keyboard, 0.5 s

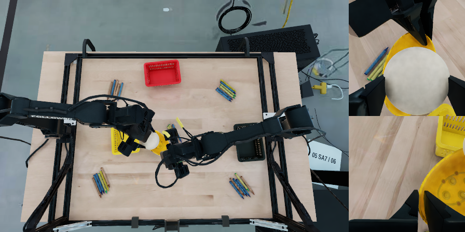R -30 873 34, -63 77 -9, -29 -13 95, 6. L -93 827 91, 55 78 -30, -47 -1 -88, 60. Camera 983, 1 98 21, 100 -1 0

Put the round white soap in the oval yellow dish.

R> x6 L> d14 f27 s4 x41
